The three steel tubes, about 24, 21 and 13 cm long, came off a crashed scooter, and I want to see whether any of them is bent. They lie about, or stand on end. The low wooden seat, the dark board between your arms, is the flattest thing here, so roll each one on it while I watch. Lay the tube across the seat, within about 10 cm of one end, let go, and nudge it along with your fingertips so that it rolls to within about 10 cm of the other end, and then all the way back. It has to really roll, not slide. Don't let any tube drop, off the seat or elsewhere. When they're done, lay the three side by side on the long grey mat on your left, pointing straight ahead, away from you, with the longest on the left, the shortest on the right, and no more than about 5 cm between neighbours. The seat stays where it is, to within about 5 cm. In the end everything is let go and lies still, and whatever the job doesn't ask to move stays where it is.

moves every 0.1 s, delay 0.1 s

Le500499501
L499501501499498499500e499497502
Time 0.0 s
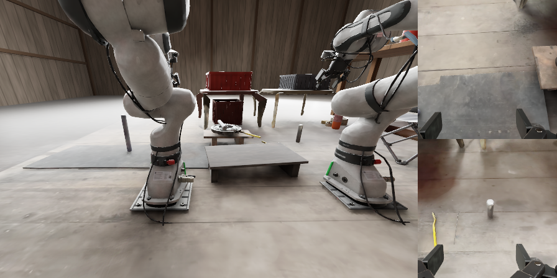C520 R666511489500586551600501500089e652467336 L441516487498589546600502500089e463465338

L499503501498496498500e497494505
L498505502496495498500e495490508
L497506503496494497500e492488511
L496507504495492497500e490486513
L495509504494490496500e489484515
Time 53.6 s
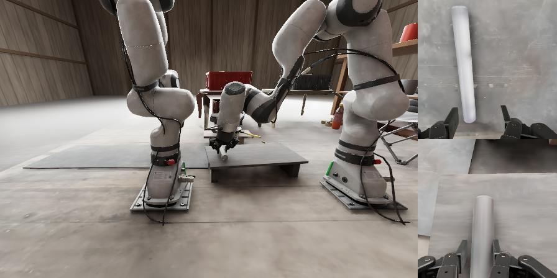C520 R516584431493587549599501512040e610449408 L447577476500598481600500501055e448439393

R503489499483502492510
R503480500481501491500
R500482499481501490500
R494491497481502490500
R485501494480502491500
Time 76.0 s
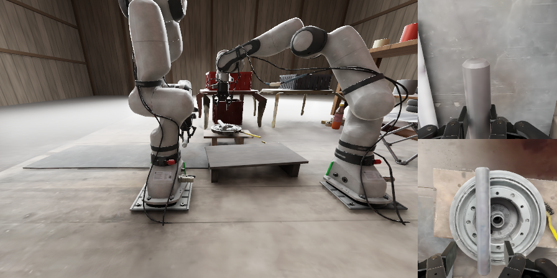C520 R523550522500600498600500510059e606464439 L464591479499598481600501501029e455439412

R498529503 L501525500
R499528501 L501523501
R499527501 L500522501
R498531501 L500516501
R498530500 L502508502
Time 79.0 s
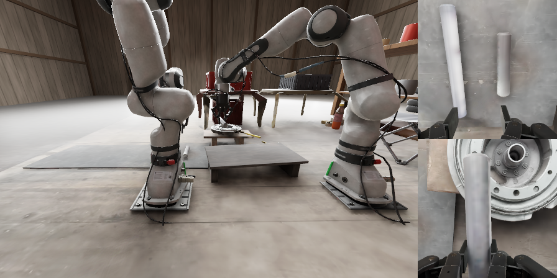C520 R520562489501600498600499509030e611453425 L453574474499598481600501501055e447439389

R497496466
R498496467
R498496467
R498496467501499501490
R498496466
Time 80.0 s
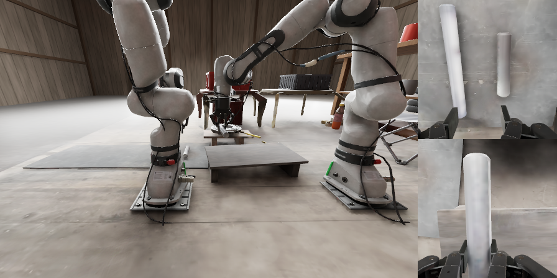C520 R517564452500600498599500511030e617447413 L453574474499598482600501501055e447439389

R497501468
R497503468502500501490
R497511474
R498518479
R498522485
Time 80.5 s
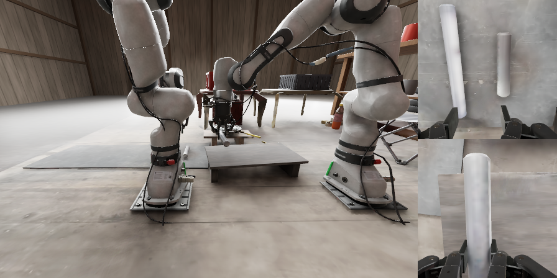C520 R516570435500600500599500511030e617446409 L453574474499598482600501501055e447439389

R497512493
R497507497
R498507501
R498512501
R498510501
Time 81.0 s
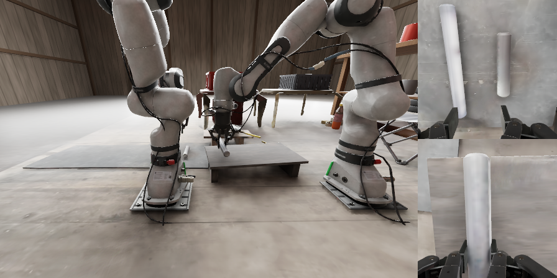C520 R516580432500600500599500511030e613448409 L453574474499598482600501501055e447439389

R498504501
R498501500
R498502500
R498503500
R498503501
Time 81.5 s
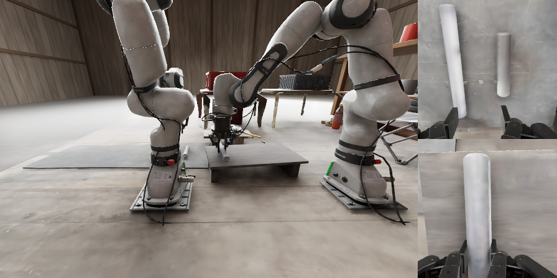C520 R516585431500600500599500511030e610450410 L453574474499598482600501501055e447439389

R498501501
R498498501
R498496501
R498495501
R498495501
R498495501
R498495501
R499496501
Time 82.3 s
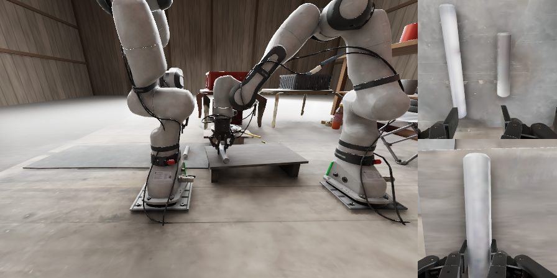C520 R516586431500600500599500511030e609450411 L453574474499598482600501501055e447439389

R500498501
hold
hold
hold
R500498500500500500525
R500498500500500500525
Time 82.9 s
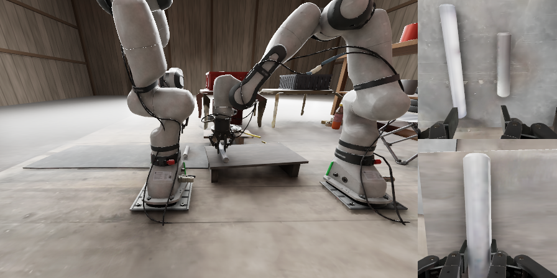C520 R516586432500600500599500510030e610450410 L453574474499598482600501501055e447439389

R500498500500500500525
R503502499500500499518
R501492500500500497509
R501479500500500494500
R487479499501500488500
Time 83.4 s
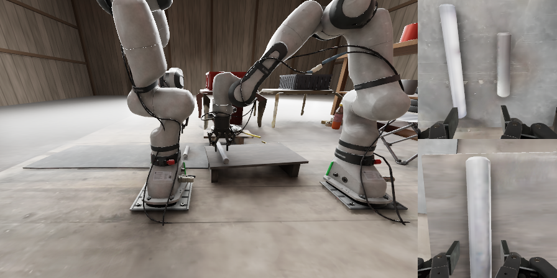C520 R516581432502600500599498511055e610450410 L453574474499598482600501501055e447439389

R474490497502500484500
R477505498498478489500
R491506501493456496500
R505502503490449500500
R503502500490449500500
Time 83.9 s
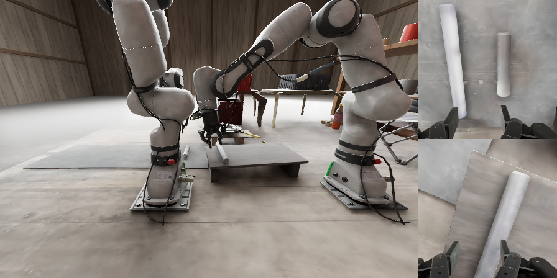C520 R509576431517598502584484551055e602456412 L453574474499598482600501501055e447439389

R498505498490450499500
R499505501490450499500
R500504500490449499500
R500504499490449499500
R495517499494472500500
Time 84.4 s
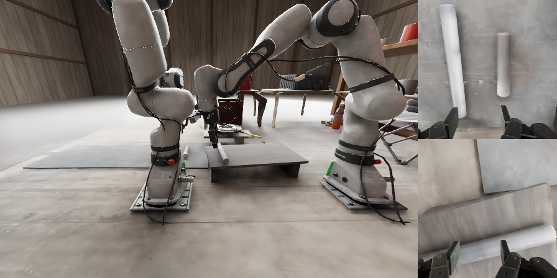C520 R509576431517599502494499600055e602456415 L453574474499598482600501501055e447439389

R490529498498494500500
R491531498
R497521499
R509506501
R518504501
